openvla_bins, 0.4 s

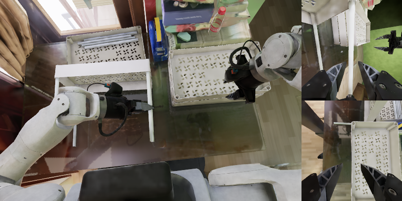R 261 -40 689, -22 28 94, -9 -96 26, 47. L -9 33 717, 88 5 47, 47 -22 -86, 33. Camera 892, -4 -26 -96

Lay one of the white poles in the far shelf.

128 128 128 128 128 128 155 133 129 130 128 128 128 28
